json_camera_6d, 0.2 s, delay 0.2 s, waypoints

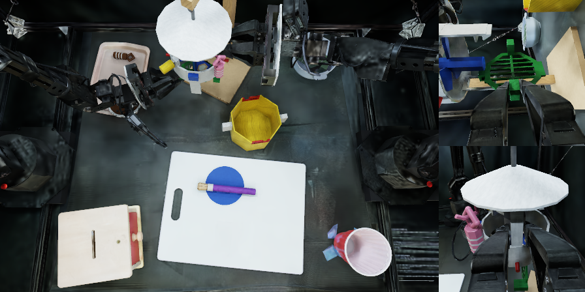R 5 -195 513, -100 -8 4, 9 -96 25, 13. L -97 -165 650, 97 -22 7, -1 27 96, 11. Camera 721, 1 -24 -97
{"right": {"position": [0.005, -0.195, 0.513], "rotation": [-0.017, -0.255, -0.967, 0.090, -0.964, 0.252], "gripper": 0.013}, "left": {"position": [-0.097, -0.165, 0.650], "rotation": [0.236, 0.936, -0.260, -0.011, 0.270, 0.963], "gripper": 0.011}}

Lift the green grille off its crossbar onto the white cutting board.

{"right": {"position": [0.005, -0.195, 0.513], "rotation": [-0.020, -0.261, -0.965, 0.096, -0.961, 0.258], "gripper": 0.000}, "left": {"position": [-0.147, -0.165, 0.650], "rotation": [0.236, 0.938, -0.255, -0.012, 0.265, 0.964], "gripper": 0.000}}
